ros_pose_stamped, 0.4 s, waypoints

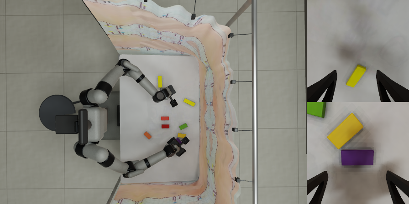R 529 -180 49, 18 15 -97, 66 -75 0, 88. L 449 195 107, 0 0 -100, -86 -50 1, 59. Camera 373 119 1991, -1 1 -100, 100 0 -1
right_pose: {position: {x: 0.5295, y: -0.1802, z: 0.0486}, orientation: {x: -0.930, y: -0.349, z: -0.112, w: 0.040}}
right_gripper: {position: 0.0881}
left_pose: {position: {x: 0.4495, y: 0.1946, z: 0.1068}, orientation: {x: 0.867, y: -0.498, z: -0.002, w: 0.002}}
left_gripper: {position: 0.0593}

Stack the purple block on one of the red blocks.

right_pose: {position: {x: 0.5419, y: -0.1715, z: 0.0205}, orientation: {x: -0.930, y: -0.348, z: -0.114, w: 0.038}}
right_gripper: {position: 0.0890}
left_pose: {position: {x: 0.4496, y: 0.1946, z: 0.1069}, orientation: {x: 0.867, y: -0.497, z: -0.001, w: 0.002}}
left_gripper: {position: 0.0592}
